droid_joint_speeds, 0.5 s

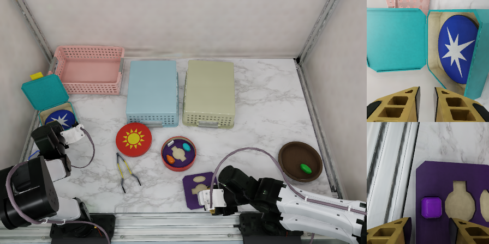R joints 62 45 15 -27 -12 -39, 71 -108 46, 9 57 -82, 97 15 21, 37. L joints 24 80 15 40 -1 90, 330 442 94, 84 35 -42, -39 -16 -91, 13. Camera -170 -2 969, 51 -2 -86, -1 -100 1

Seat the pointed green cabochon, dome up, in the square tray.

[-0.74, 0.22, 0.30, -0.23, -0.02, -0.42, 0.60, 0.00, 0.00, 0.00, 0.00, 0.00, 0.00, 0.86]
